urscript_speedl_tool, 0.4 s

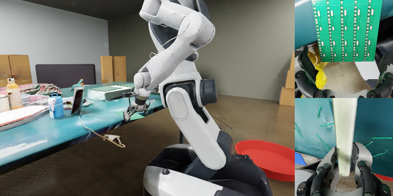R 53 245 1356, -15 98 -13, 46 19 87, 28. L -64 314 904, -24 91 35, 83 0 56, 121. Camera 316, 0 21 98, 100 0 0

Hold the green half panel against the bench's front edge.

speedl(in_tool([-0.061, 0.221, -0.024, 0.00, 0.03, 0.29]), a=5) # right
rq_move(225) # right
speedl(in_tool([-0.006, 0.000, 0.018, 0.00, 0.00, 0.00]), a=5) # left
rq_move(0) # left
